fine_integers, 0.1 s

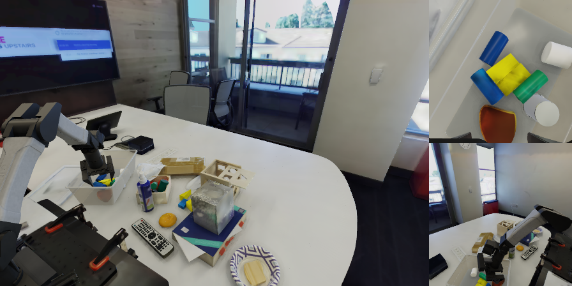R 415 293 74, 24 34 -91, 84 -54 2, 74. Camera -14 -529 654, 79 43 -44, 48 -88 0
41524,29318,7419,-25383,-14024,-5707,7400

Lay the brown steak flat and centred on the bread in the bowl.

41627,29308,6300,-25702,-13630,-5577,7400
